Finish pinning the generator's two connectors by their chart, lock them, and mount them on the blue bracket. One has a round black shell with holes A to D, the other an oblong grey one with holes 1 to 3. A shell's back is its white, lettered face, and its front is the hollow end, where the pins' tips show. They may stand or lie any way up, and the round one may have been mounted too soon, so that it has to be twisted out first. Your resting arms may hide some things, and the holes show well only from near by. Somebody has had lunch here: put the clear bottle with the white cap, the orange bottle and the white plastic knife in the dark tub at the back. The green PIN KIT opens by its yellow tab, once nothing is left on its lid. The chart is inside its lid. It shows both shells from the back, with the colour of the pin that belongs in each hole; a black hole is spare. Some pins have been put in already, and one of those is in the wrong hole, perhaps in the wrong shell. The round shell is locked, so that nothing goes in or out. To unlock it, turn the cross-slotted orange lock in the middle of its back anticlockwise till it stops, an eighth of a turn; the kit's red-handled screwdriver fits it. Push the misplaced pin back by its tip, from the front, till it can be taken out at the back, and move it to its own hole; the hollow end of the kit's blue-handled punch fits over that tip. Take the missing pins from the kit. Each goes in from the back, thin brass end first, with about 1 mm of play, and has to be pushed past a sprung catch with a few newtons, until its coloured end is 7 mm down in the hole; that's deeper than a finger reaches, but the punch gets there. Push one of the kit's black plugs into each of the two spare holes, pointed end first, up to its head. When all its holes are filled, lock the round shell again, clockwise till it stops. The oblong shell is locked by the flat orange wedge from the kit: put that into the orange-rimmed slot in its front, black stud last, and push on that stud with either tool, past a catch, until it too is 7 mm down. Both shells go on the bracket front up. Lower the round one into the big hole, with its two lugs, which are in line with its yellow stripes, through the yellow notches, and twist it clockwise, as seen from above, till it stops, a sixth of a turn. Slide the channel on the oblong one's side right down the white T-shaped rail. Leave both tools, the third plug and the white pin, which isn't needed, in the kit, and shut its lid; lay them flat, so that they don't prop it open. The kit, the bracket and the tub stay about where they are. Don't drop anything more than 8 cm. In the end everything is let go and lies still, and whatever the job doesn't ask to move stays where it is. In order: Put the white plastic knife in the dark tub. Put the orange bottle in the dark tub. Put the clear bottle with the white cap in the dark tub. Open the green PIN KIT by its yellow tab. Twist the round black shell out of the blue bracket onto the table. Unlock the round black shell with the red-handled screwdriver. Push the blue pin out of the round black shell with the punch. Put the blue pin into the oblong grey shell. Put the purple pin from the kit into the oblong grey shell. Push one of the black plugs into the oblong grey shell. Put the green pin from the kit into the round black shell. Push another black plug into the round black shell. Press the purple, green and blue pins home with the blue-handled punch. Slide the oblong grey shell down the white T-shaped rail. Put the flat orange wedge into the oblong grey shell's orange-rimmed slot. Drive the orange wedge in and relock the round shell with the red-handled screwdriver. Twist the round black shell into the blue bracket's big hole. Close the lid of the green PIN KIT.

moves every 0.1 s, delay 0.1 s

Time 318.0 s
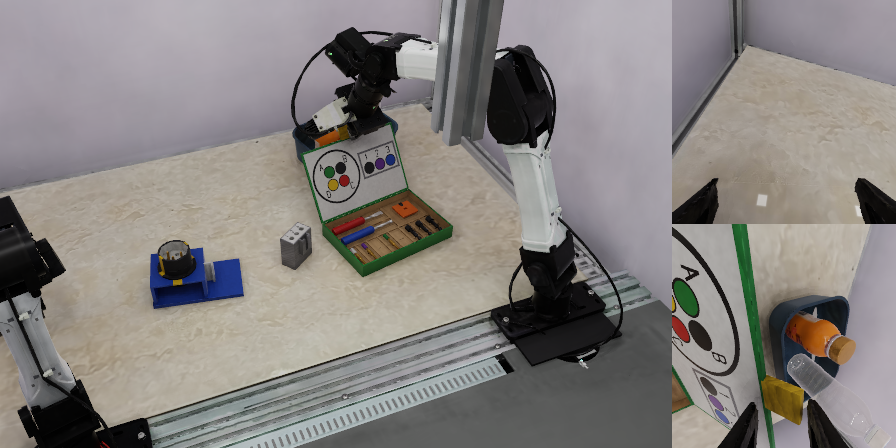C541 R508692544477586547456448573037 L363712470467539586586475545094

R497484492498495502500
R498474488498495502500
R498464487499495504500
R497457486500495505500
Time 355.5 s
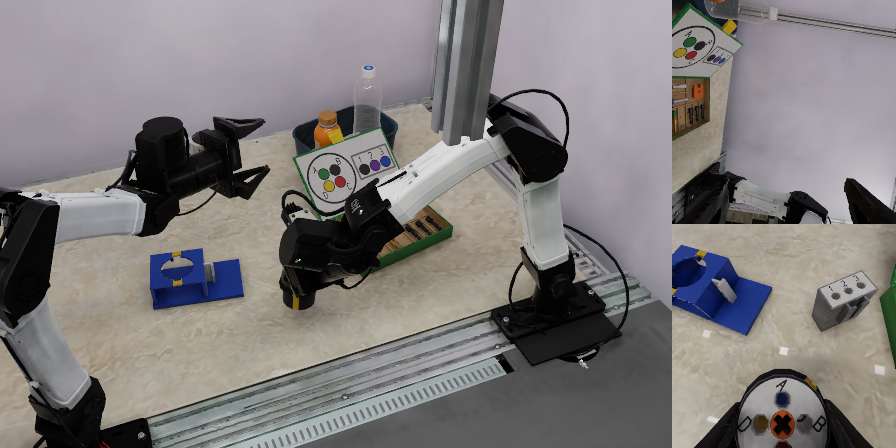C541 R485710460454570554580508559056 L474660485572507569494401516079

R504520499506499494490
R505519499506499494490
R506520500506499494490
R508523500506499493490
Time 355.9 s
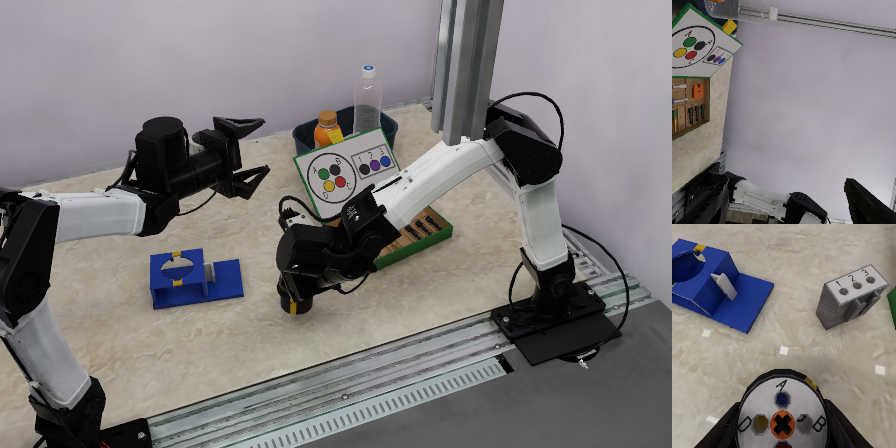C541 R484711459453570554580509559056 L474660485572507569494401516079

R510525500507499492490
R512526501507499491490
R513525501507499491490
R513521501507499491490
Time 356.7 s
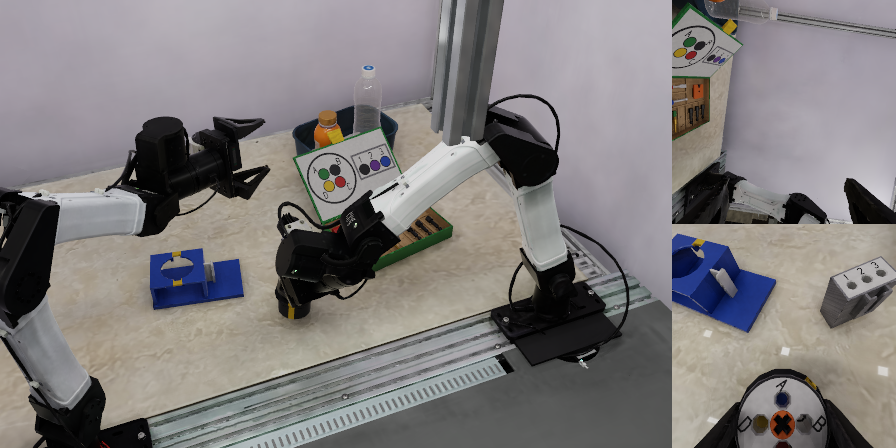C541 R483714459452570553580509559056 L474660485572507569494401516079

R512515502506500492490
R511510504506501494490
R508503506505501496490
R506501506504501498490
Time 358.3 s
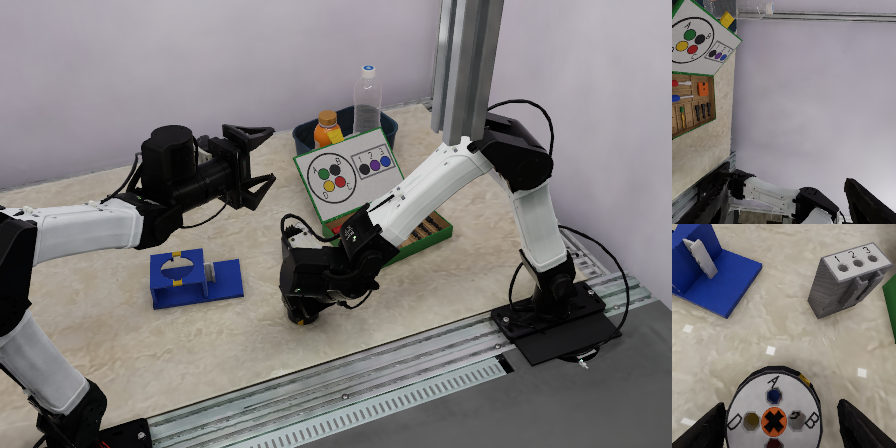C541 R487719460458570558580497560079 L478658475569508572504400508079

R507469482498500503500 L489508463513488528500
R508461481498498503500 L484514465512488530500
R508455484497497503500 L482516467512488530500
R508460500497493501500 L483519472512488531500
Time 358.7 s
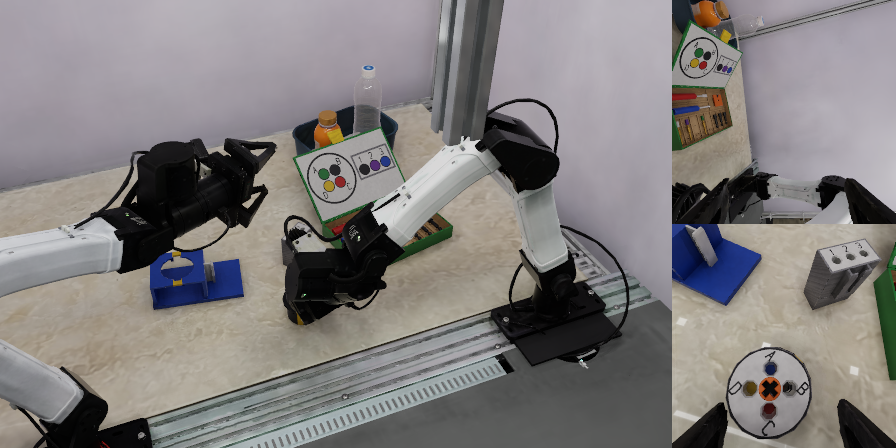C541 R491716456460571557578494562079 L477656461562512578524403495079

R508468512496489497500 L485521477512488531500
R509480521495483492500 L491526486512489532500
R511492528495479488500 L495530493512489532500
R509498529494476486500 L503534499512490532500
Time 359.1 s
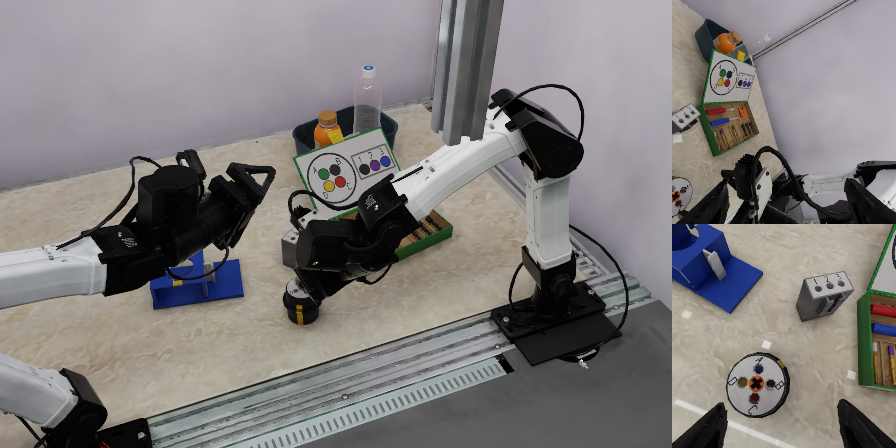C541 R494708461458573554572491569079 L475660453552516584547413487079

R506500525493472486500 L510538502513490532500
R502497519492472488500 L516541505513491529500
R501496516492472490500 L518539505513492526500
R499495509493475493500 L514528505512493520500
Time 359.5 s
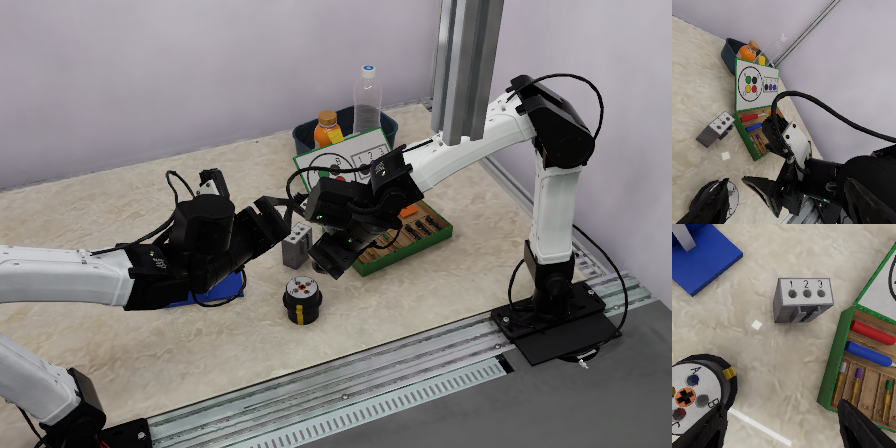C541 R499709473463582544556482581079 L480673453542523588571432484079

R500496509493476493482 L513524503512494518500
R501496510493476493482 L514525501513494517500
R502495510493478493488 L513525500511495516500
R501492512494478494481 L512532497511495518500
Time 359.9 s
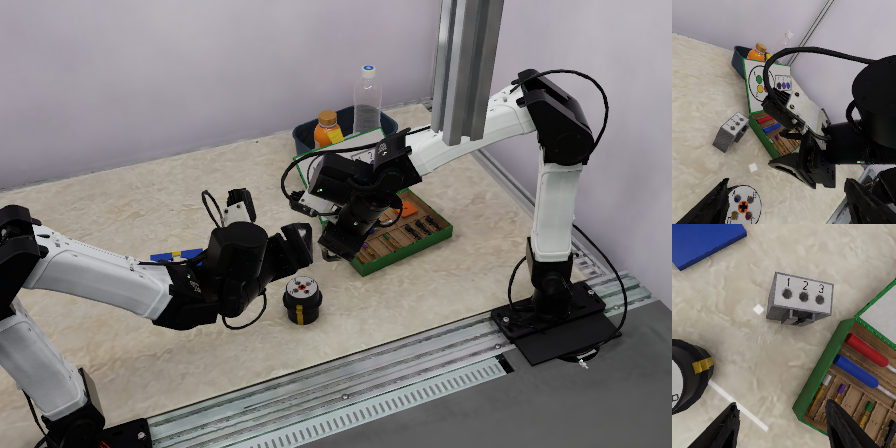C541 R501711479466587534538480590062 L485684454534522591583448482079

R499489512494477494481 L509532495511495518500
R496487511494479496487 L507527494511495516500
R496488514493479495480 L504532491510495517500
R498493515493478493480 L501532490510494518500
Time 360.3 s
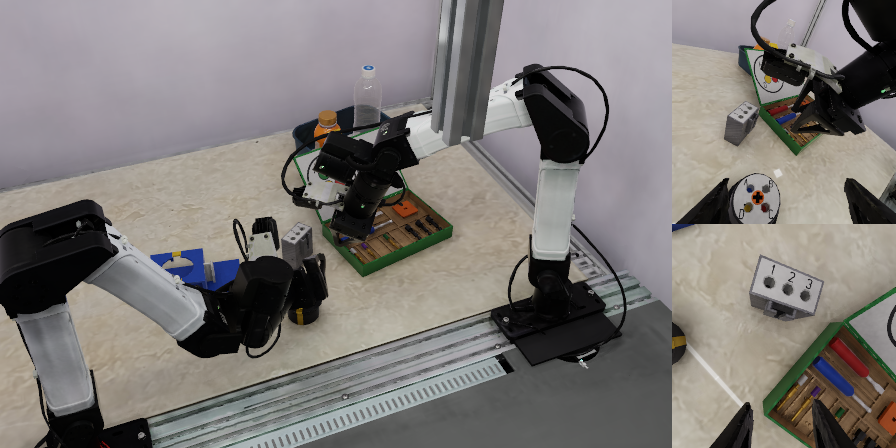C541 R504710486469591527522479595040 L488697452528521594592465481079

R498497512493480493487 L500528490510494516500
R501499514493479492500 L497531487509494518500
R502499515493477491500 L493531485510494518500
R500498512493480493500 L492524487508495515500
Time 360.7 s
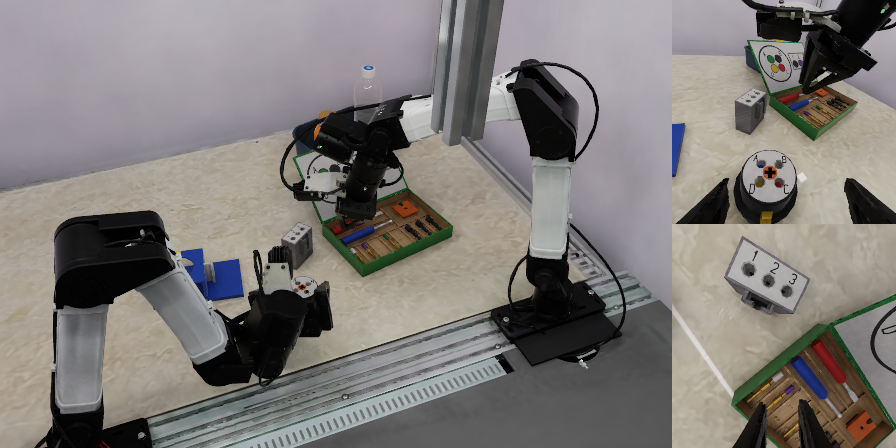C541 R506709493475595521504480598024 L489708449522518596597482482079

R501497516493478492500 L492520489507495513500
R503498517492476490500 L492512491506495510500
R504498522491474489500 L494505494505496507500
R506499526491474488500 L496504494503498506500
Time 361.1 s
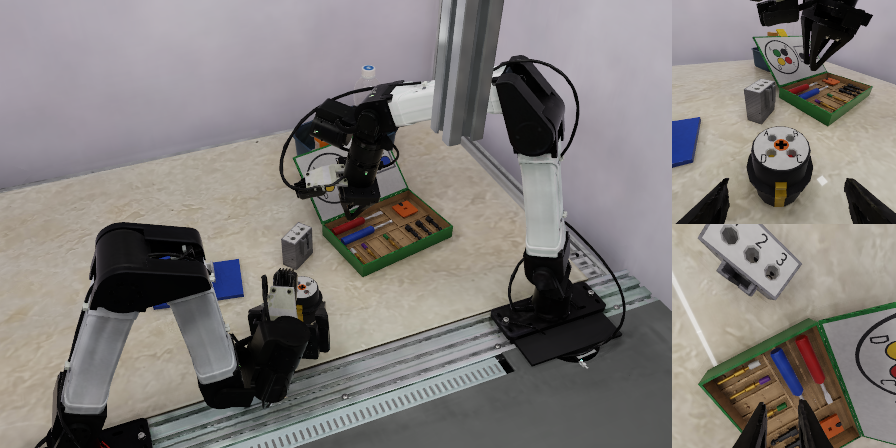C541 R508709501484598515484482597024 L487714447517515597599494484079

R510500524491473487500 L497502496502498505500
R510500521491472487500 L498502496502499504500
R507499510492478491500 L498503496501499504500
R507503507492481492500 L498503496501499504500
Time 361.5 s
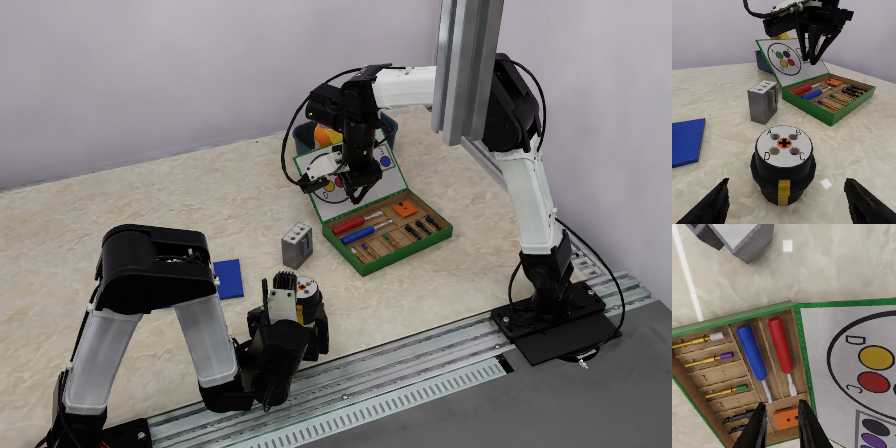C541 R511710512495599509462489592024 L487714446515514598599495485079

R507506505493485493500 L498504496500500504500
R503505505493488495500 L498504498500500504500
R501509504494493498500 L498504499
R500510501495496500500 L499503500
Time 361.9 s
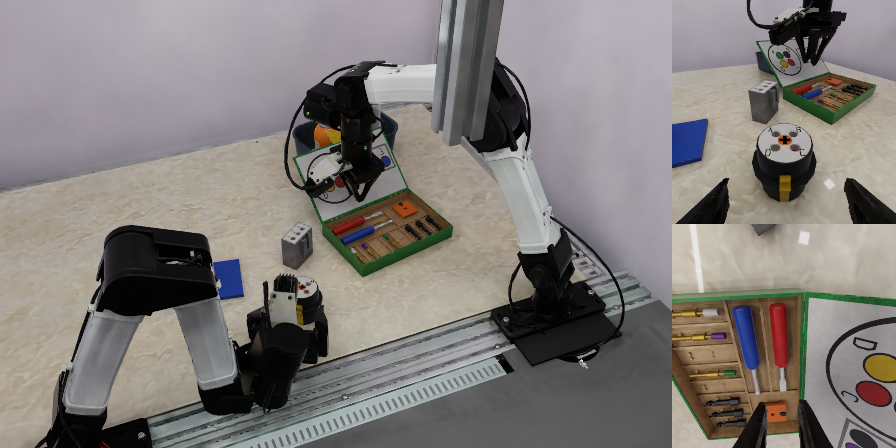C541 R513712514502600505448496586024 L487715445515513598599497485079

R499510499496498501500
R498512498496498501500
R499514498496499501500
R497515498496500501500
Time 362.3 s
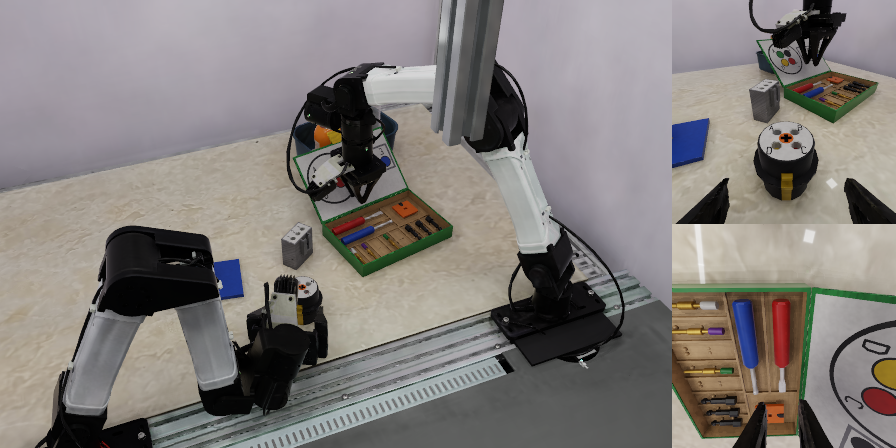C541 R514713515503600505445498584024 L486715445514513598599499486079

R497515498496500501500
R497514498496501501500
R497511498496501502500
R497508498497501502500
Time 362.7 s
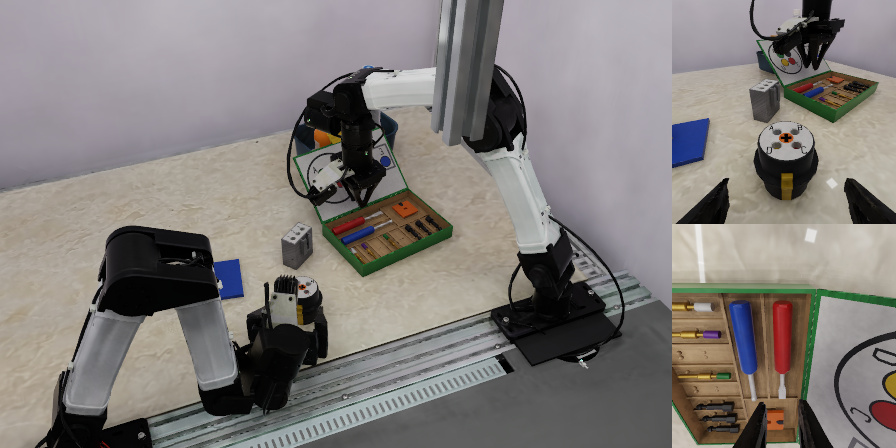C541 R514716515504600504445499583024 L486715445514514598599499486079

R497507498497501502500
R497506498496501502500
R497505497496501502500
R497504497496501502500
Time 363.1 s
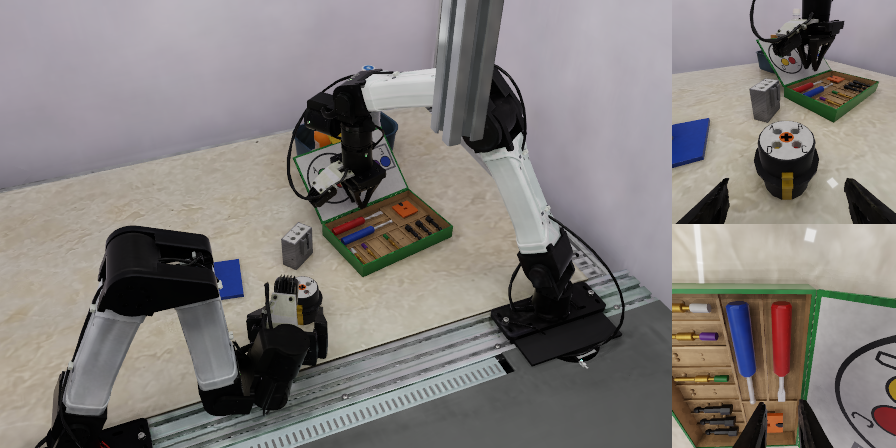C541 R514717515504600505445498583024 L486715445514514598599499486079

R497504497497501501500
R497502497497500501500
R498501497
R498499498
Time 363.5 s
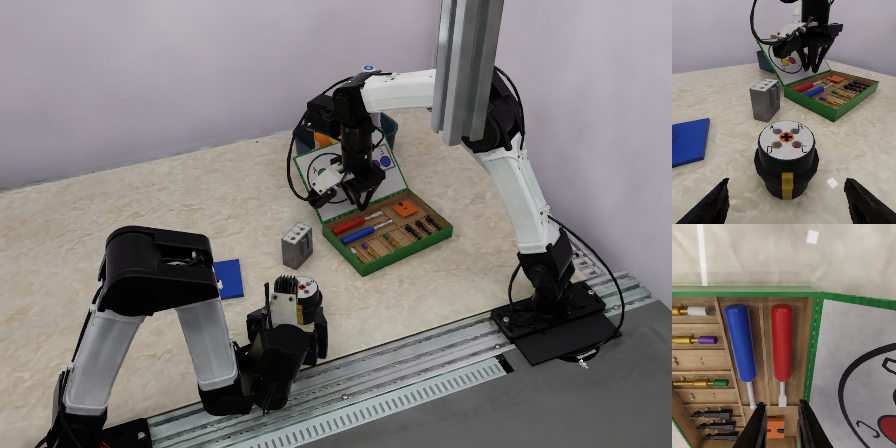C541 R513718515504600502445500584024 L486715445514514598599499486079

R499498500
R499497500
R499497501
R499497501
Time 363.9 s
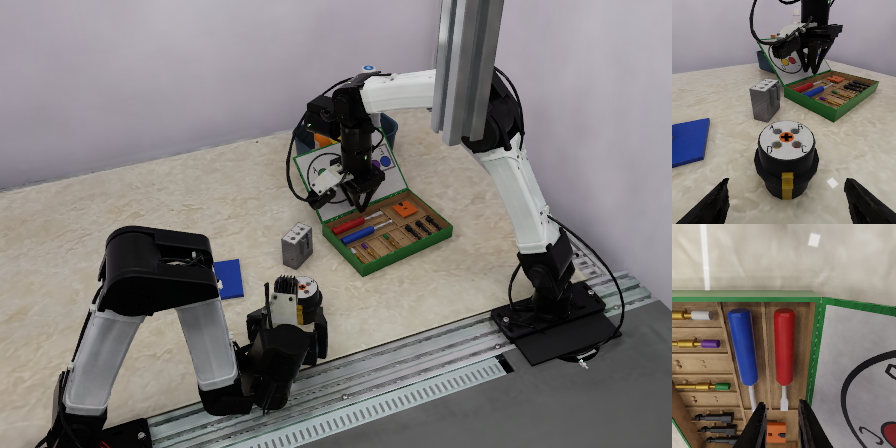C541 R513718514503600501445501584024 L486715445514514598599499486079

R499497502
R499497502
R499498502
R499498501
R499498501
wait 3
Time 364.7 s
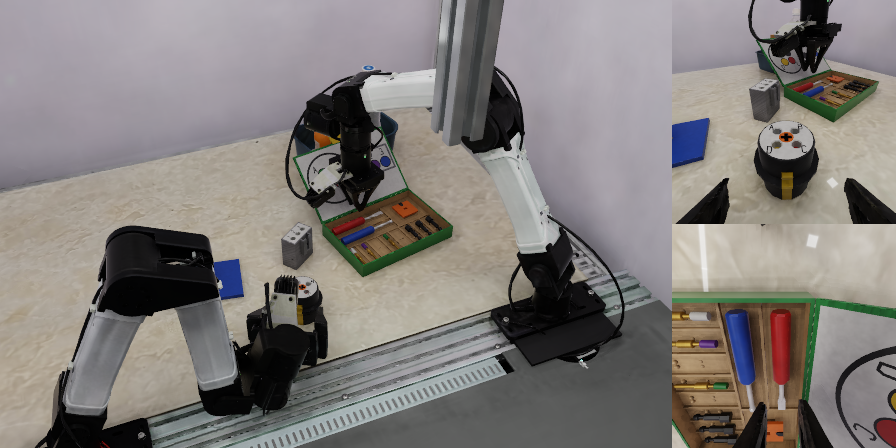C541 R513718515502600502445500584024 L486715445514514598599499486079

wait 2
R501506499 L500500504
R500511498 L500500508500499500500
R501521498 L501501517
R502528497 L503502523
R503528497 L504501524501498499500
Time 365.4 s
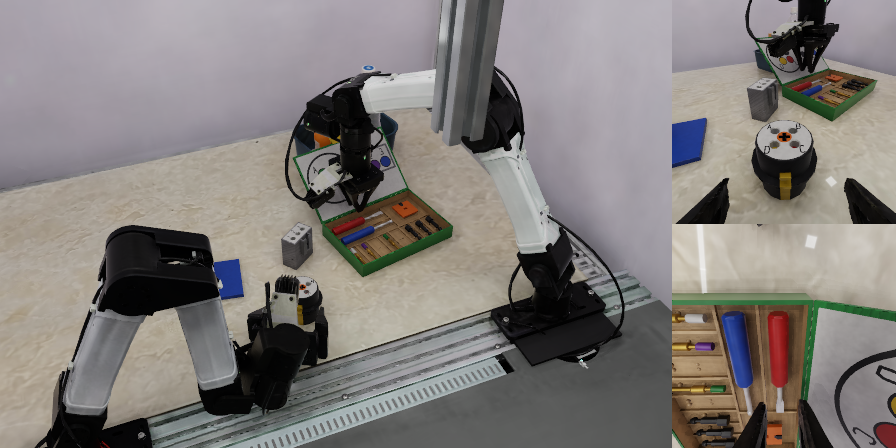C541 R513719515502600502445499584024 L486716446515515598599500485079

R501524498 L507499523
R501520499 L509496519502500497500
R502519498 L508495518502500497500
R503518497 L506495517502499498500
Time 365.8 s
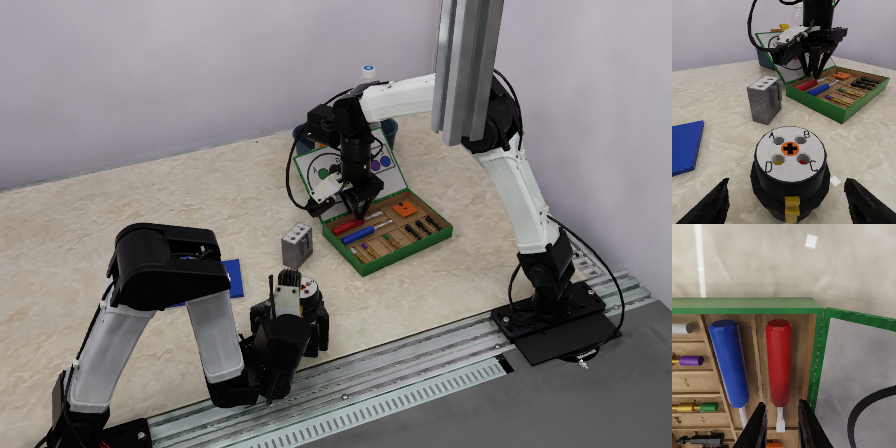C541 R512724515501600502445499584024 L487718452514515598599500486079

R503516497 L506495514502499498500
R503515497 L506495513
R504513497 L505495513502500498500
R504513496 L505495514502500497500
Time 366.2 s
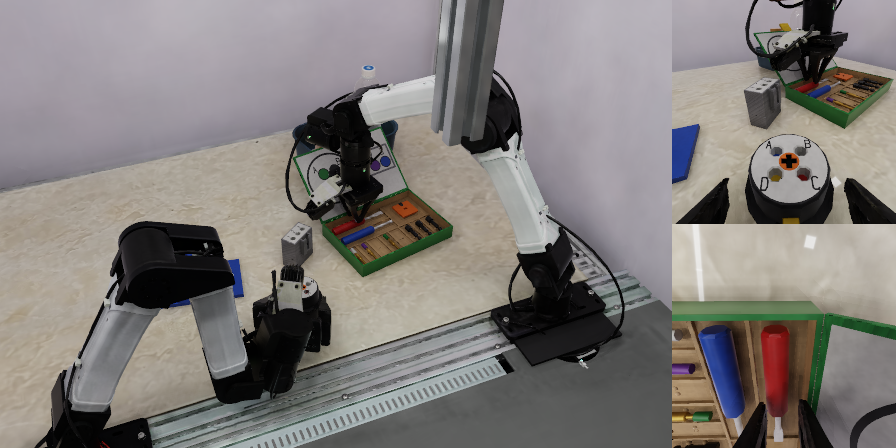C541 R512726515501600502445498584024 L487718455513515598599501486079

R504513496 L504495514502500497500
R504512496 L505494512502499497500
R504512496 L505493510502499497500
R504511496 L505493508502499497500
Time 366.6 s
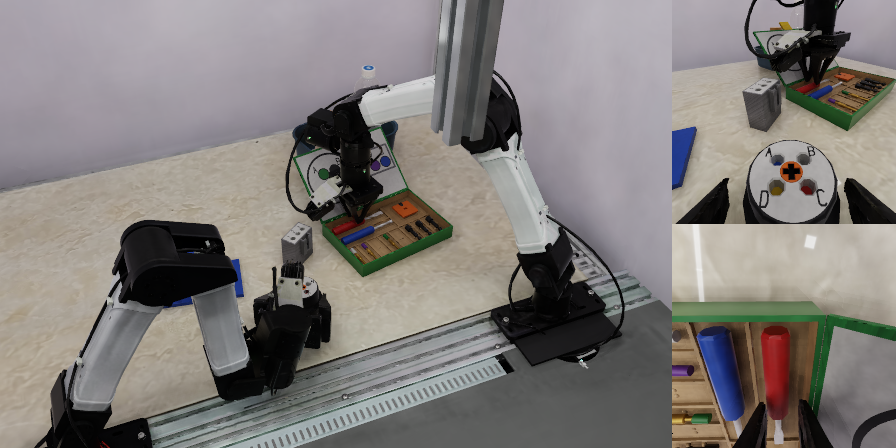C541 R512726515501600502445499584024 L487719457514515598599500486079

R504511496 L504494507
R504510497 L502495507
R503506498500500499476 L502495507
R501502499501500500476 L502495506
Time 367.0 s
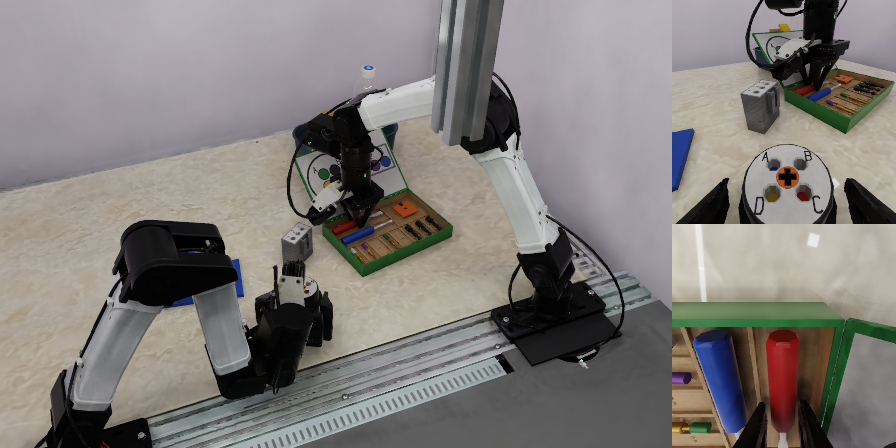C541 R513729514502600501445500584020 L488718457514515598599500486079

R500501500501500500486 L502496503
R501501501501500500486 L501498501
R501501500501500500486
hold
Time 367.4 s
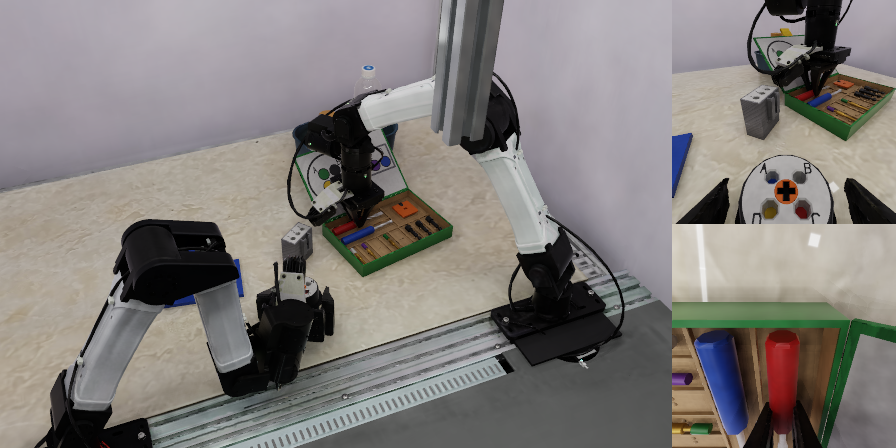C541 R513729514503600501445501584015 L489717459513514598599498487079

hold
L500500500500500501460
L500500500500500501460
L500500500500500501460
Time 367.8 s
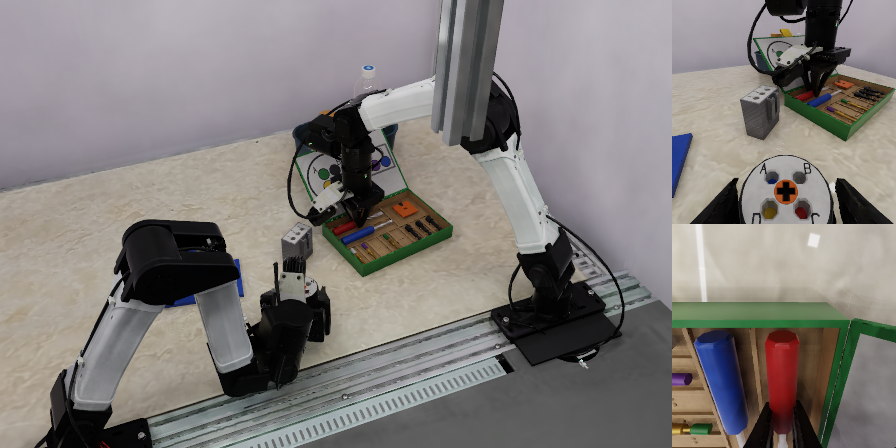C541 R513729514502600501445500584015 L489717459513513598599498487061

L500500499500500500460
L500500500500500500460
L500500500500500500460
hold
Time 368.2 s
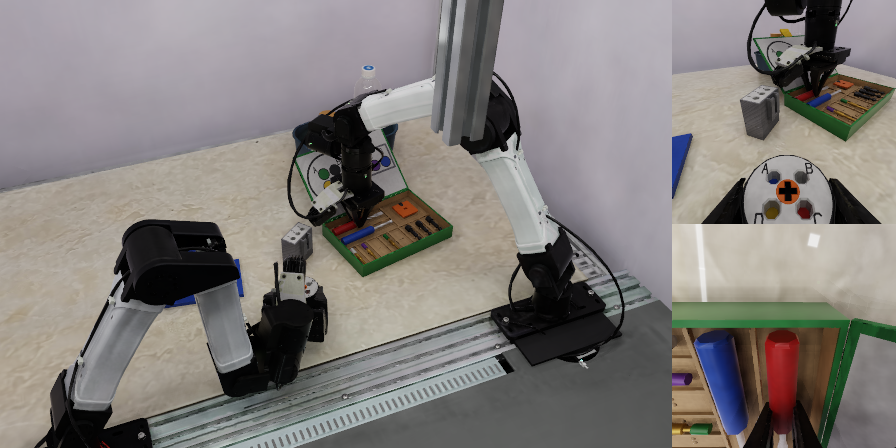C541 R513729514502600501445500584015 L489717459513513598599498487056

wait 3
R501487500
R501474500
R501462499500500501490
R499450499
R494447493500502508490
R493448486499504513490
R490453476497507519490
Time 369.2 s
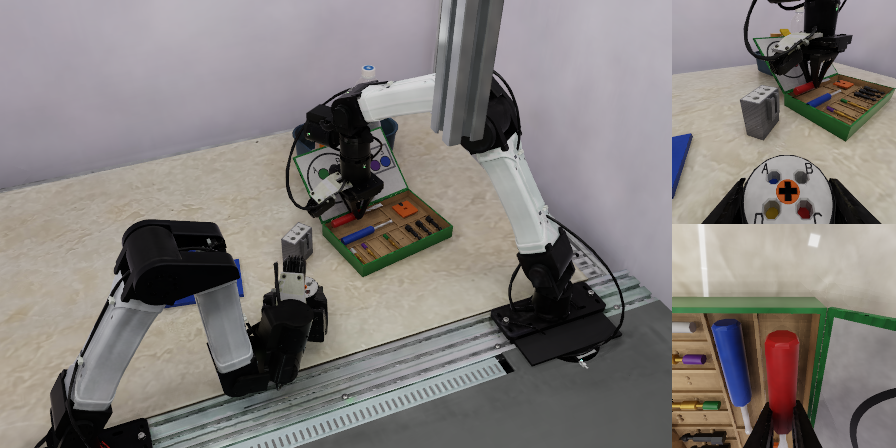C541 R513722514502600501446500584015 L489717459513513598599498487056

R486458468495508525490
R481464464494509528490
R474468463494509531490
R468467464494510533490
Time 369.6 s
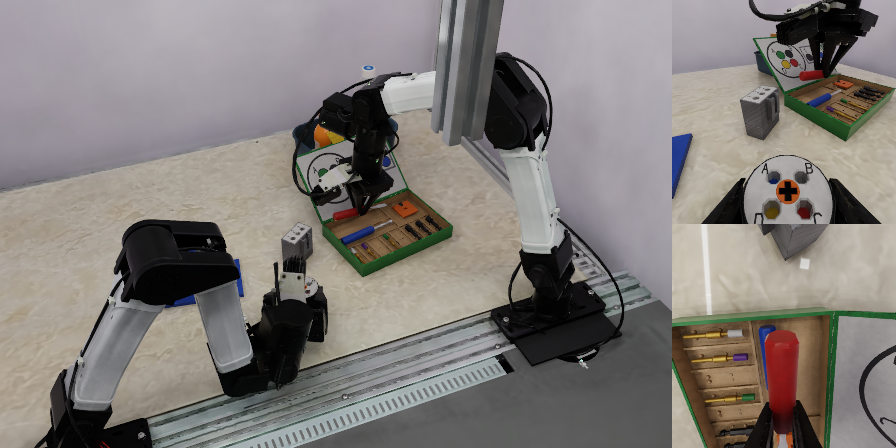C541 R513715506486599497452496588015 L489717459513513598599498487056

R466466466494510534490
R465464467495510535490
R464462468495510536490
R464461468494510536490
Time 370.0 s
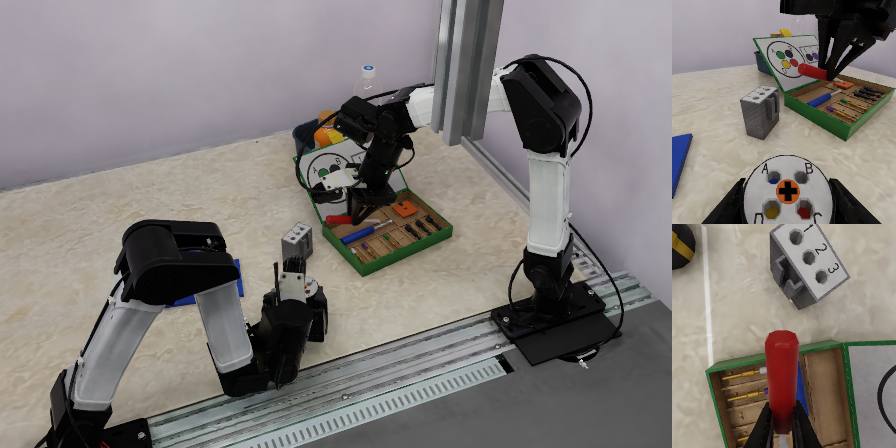C541 R509713496464593495463490592015 L489717459513513598599498487056

R464459469494509537490
R463458470494509537490
R464457470494509537490
R464455470494509538490
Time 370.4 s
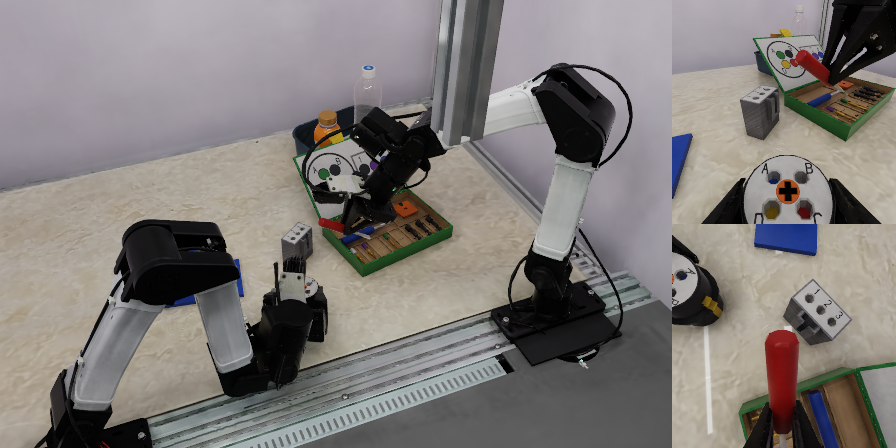C541 R505710486442581496474487596015 L489717459513513598599498487056

R464453470494510538490
R465451471494510539490
R465448473495511539490
R467446476495512540490
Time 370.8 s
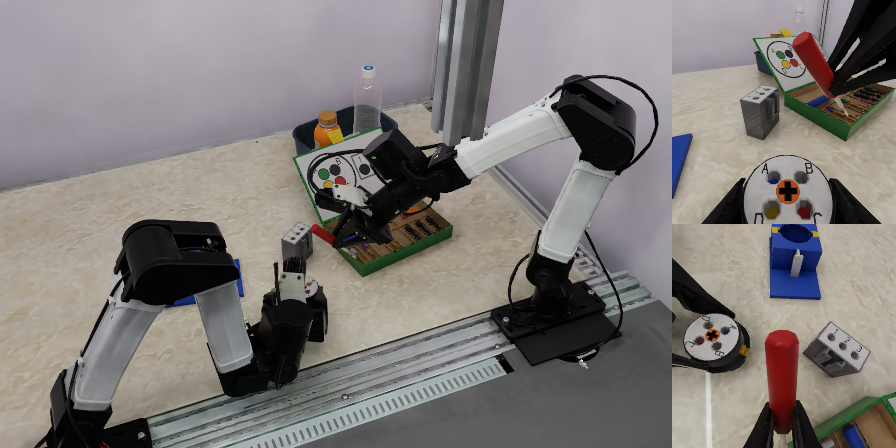C541 R500707475424564496485488598015 L489717459513513598599498487056

R468444478495513540490
R469441479494513541490
R470439479494514541490
R472442480493514540490
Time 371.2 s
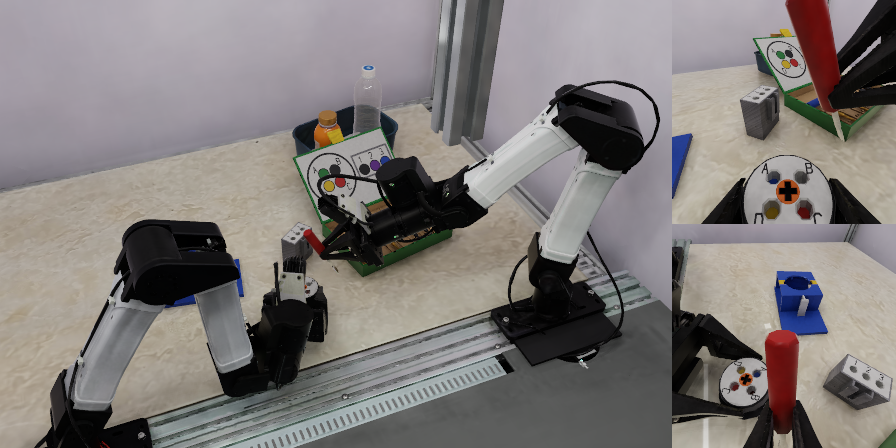C541 R494703465410543500495490599015 L489717459513513598599498487056

R475448481493514538490
R480453487493513534490
R484456492494512531490
R490463499495509526490
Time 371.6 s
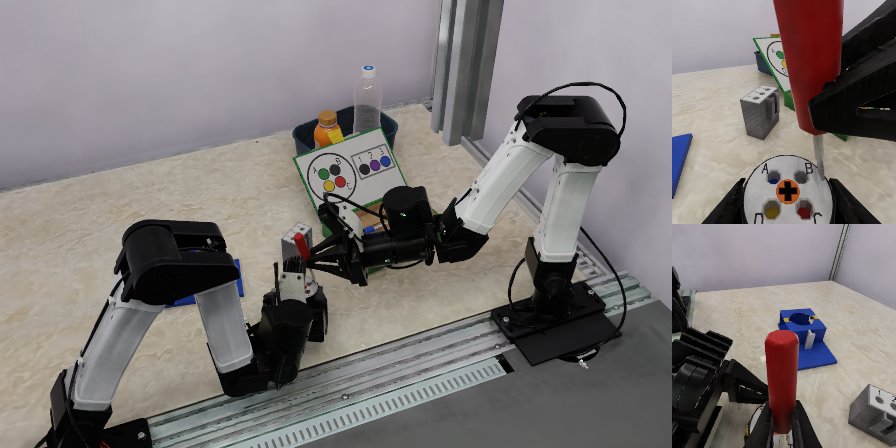C541 R488699457403522506505494600015 L489717459513513598599498487056

R493471502496507521490
R496479503496505517490
R496482501497503514490
R496483499497502512490
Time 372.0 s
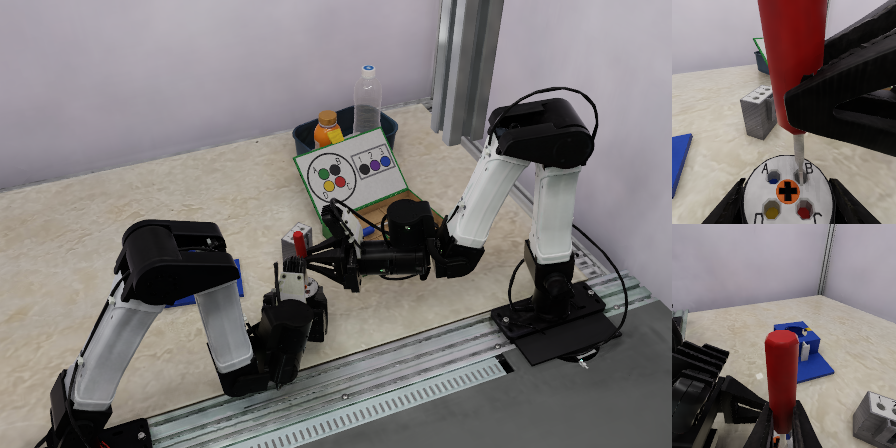C541 R487699458402512512512496599015 L489717459513513598599498487056

R496482498498501511490
R497486497498500510490
R497488497498500509490
R497490497498500508490
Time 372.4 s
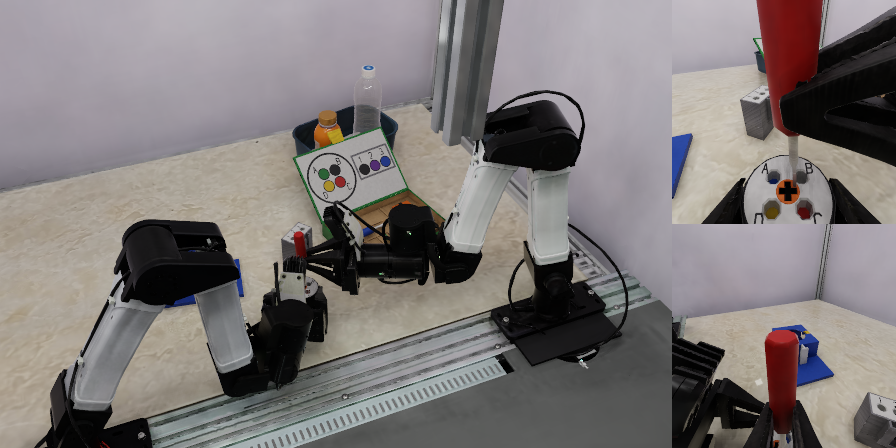C541 R486699458401508513513497599015 L489717459513513598599498487056

R497492497498500506490
R498493497498500505490
R498493497498500504490
R498493497498500504490
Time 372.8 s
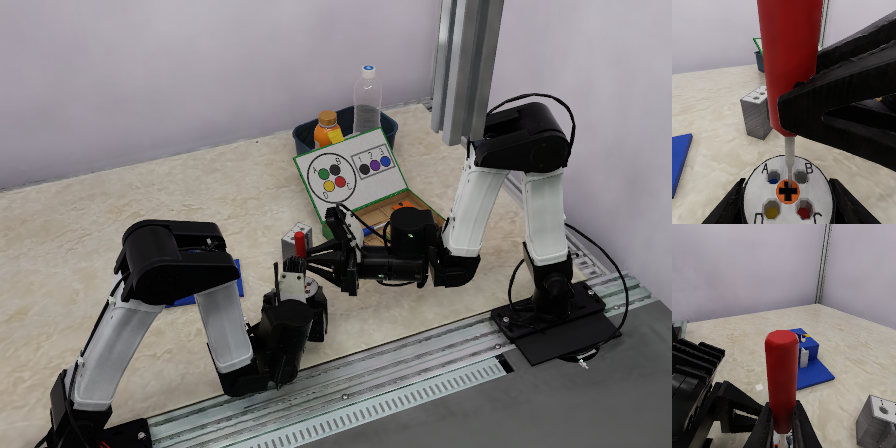C541 R486699458401505513513497599015 L489717459513513598599498487056

R498493497498500503490
R498493497498500503490
R498493497498500503490
R498493497498500503490
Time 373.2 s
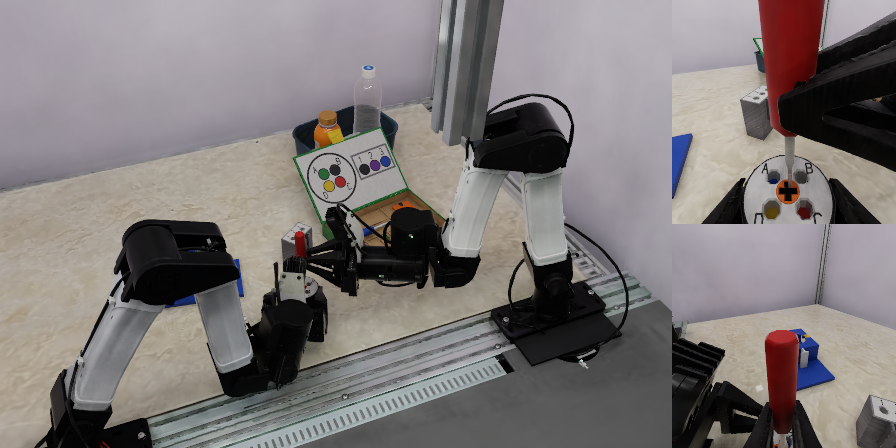C541 R486699458401505513513498599015 L489717459513513598599498487056

R498493497499500503490
R498493499499500503490
R498493500
R498493501
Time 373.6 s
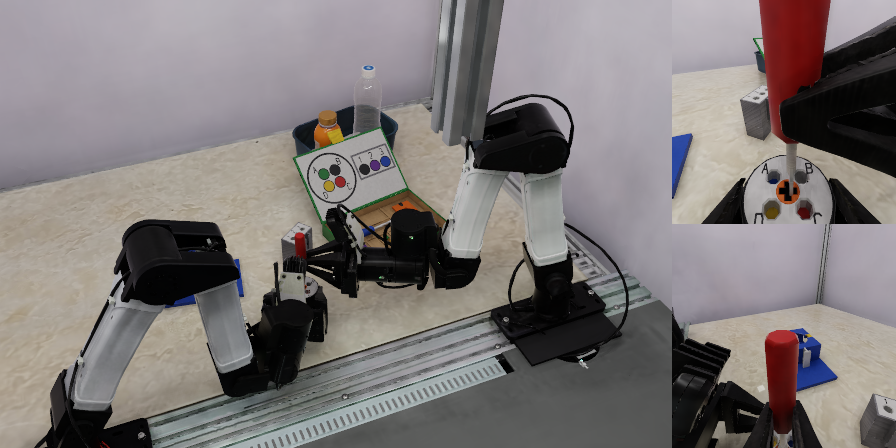C541 R486699457401505513513499599015 L489717459513513598599498487056

R498493501
R498494501
R498495501
R498496501
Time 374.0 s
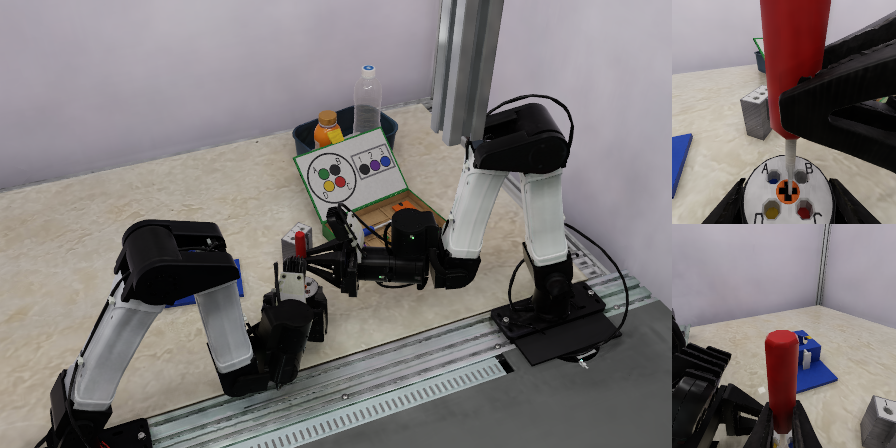C541 R486698457401503513513500599015 L489717459513513598599498487056

R498497501
R499498501
hold
hold
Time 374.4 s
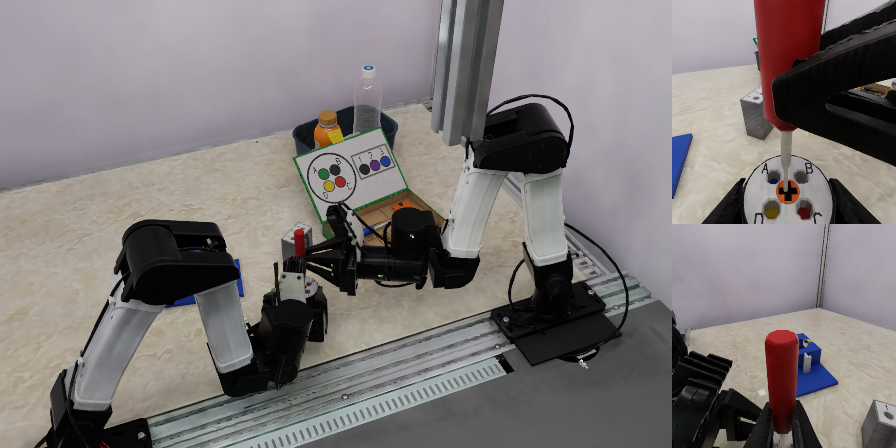C541 R486697457401502513513500599015 L489717459513513598599498487056

hold
R501501500
R501502500
R502503500
R503503500
R503503500
R503503500
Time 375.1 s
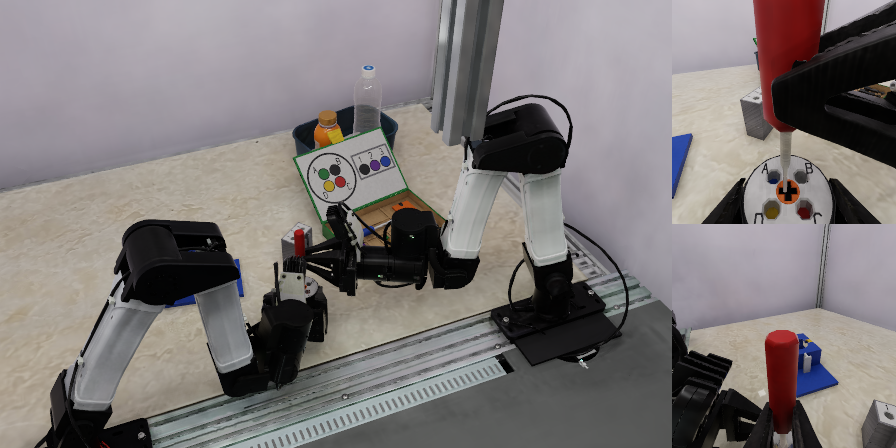C541 R486697457401502513513500599015 L489717459513513598599498487056

R503503500
R503504500
R503504500
R503504500
R503504500
R502504500
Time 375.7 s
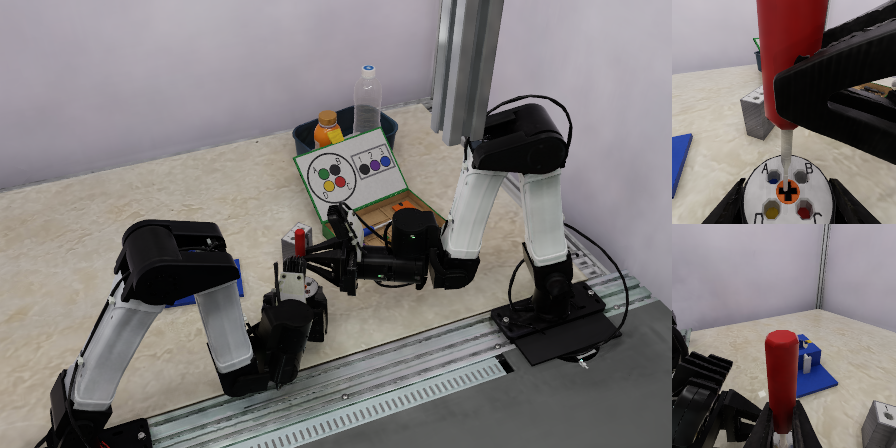C541 R486697457401502513513500599015 L489717459513513598599498487056

hold
hold
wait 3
R500503500
R499506501500500498490
